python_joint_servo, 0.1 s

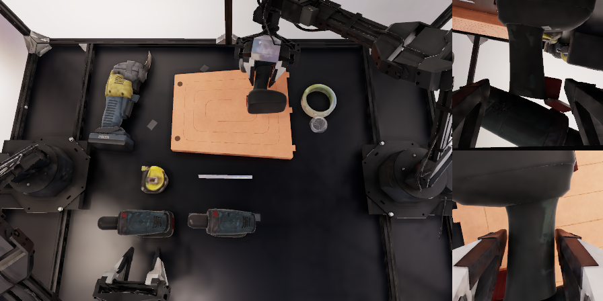R joints -43 31 -14 23 93 -126, 230 -91 119, -50 5 -86, 15 99 -3, 38. L joints -55 35 0 37 108 21, -192 177 103, 89 -7 -45, -2 98 -19, 60. Camera -147 -15 819, 27 2 -96, 2 -100 -1
right.servo_j([-0.751, 0.539, -0.250, 0.402, 1.617, -2.202])
right.gripper.move(0.038)
left.servo_j([-0.967, 0.615, 0.004, 0.643, 1.878, 0.359])
left.gripper.move(0.060)

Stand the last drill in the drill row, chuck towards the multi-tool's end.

right.servo_j([-0.753, 0.513, -0.253, 0.403, 1.619, -2.196])
right.gripper.move(0.001)
